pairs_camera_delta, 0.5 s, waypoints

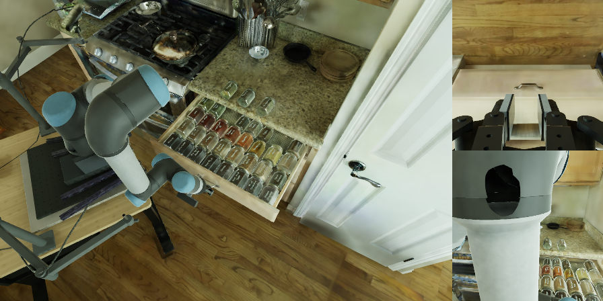R -97 174 1239, 22 21 95, -85 -45 29, 20. Camera 1017, -1 -53 -84

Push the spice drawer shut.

position x=+94 y=-130 z=+77 rotation rx=+3.4 ry=+2.0 rz=-1.2 grip=+1
